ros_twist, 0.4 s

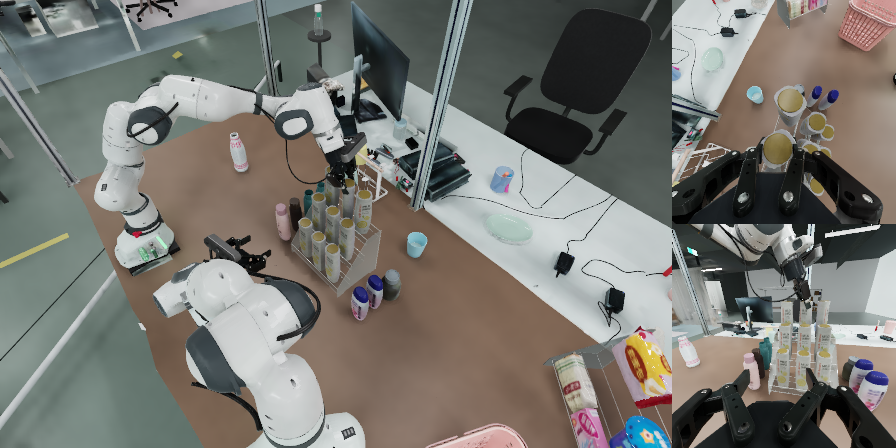R 239 44 287, 95 21 -23, 22 -98 0, 88. L 574 6 367, 13 -39 -91, -95 -32 0, 43. Camera -54 -692 1262, 42 51 -76, 78 -63 0

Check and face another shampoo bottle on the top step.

right_twist: {linear: {x: 0.000, y: 0.000, z: 0.000}, angular: {x: 0.00, y: 0.00, z: 0.00}}
right_gripper: {position: 0.088}
left_twist: {linear: {x: 0.000, y: -0.001, z: 0.119}, angular: {x: 0.00, y: 0.00, z: 0.00}}
left_gripper: {position: 0.004}
